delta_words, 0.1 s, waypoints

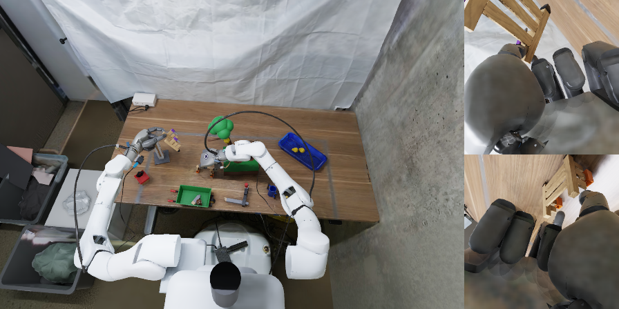R -94 1192 630, 5 98 21, 96 2 -29, 33, tips -31 -145 235, -28 -186 236, -7 -141 131, 15 -145 126, 32 -145 125. L -303 1014 723, 93 21 29, -35 39 85, 10, tips -44 152 234, -44 168 234, -17 134 146, 1 139 144, 16 149 121. Camera 1299, 2 86 51, 100 -2 0

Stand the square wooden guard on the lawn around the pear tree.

R down 12 away 3 tipleft 1 open 3t500499500i500500500m500500500 L right 0 tipaway 0 close 10t500500500i500500500
